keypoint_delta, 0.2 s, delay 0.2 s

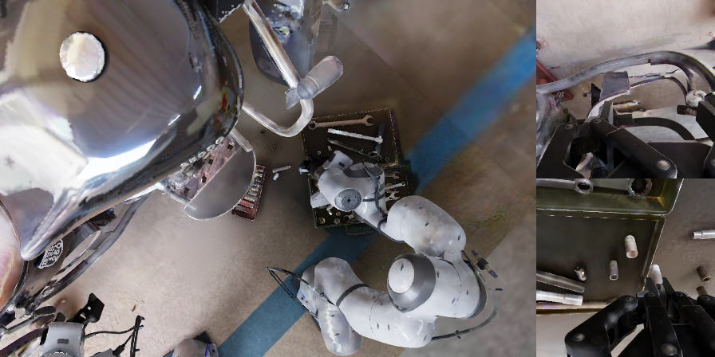R 167 1340 199, -19 87 46, -97 -9 -23, 10. L -473 1031 -230, -24 88 40, -86 0 -51, 88. Camera 1399, 1 100 10, 100 -1 0

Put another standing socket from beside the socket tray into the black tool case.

R553495516493498502514503503 L500500500496500498504500502
